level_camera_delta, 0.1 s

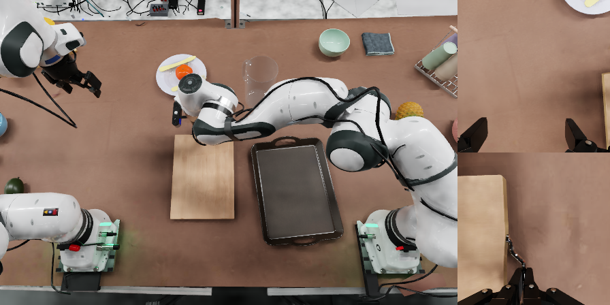R -118 991 473, 0 100 6, -1 -6 100, 7. L -456 709 470, 0 100 0, 99 0 -17, 89. Camera 1026, -1 93 36, 100 2 0

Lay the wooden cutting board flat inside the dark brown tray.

R501421497522500499493 L500500500500500500501
